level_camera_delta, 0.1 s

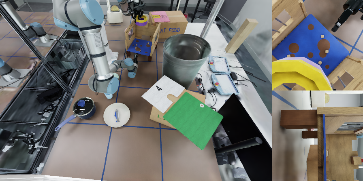R 8 889 1105, 20 0 98, 0 -100 0, 22. L 10 609 1290, 0 100 0, -90 0 -43, 35. Camera 991, 0 82 57, 100 0 0

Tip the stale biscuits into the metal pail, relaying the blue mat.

R506499536500500500499 L500500500500500500465
